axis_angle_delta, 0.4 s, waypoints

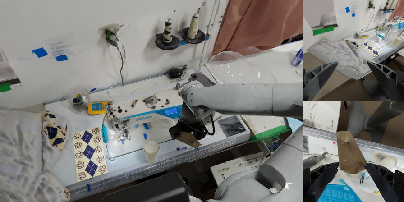R 336 -228 158, 9 4 -100, -20 98 2, 70. L 260 509 268, 71 -40 -59, -50 -86 -2, 79. Camera -2 9 892, 57 -18 -80, -31 -95 0

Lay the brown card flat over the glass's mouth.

right position: 1.9 8.5 1.3; rotation: -0.19 -0.98 0.06 2.7; gripper: 6.3
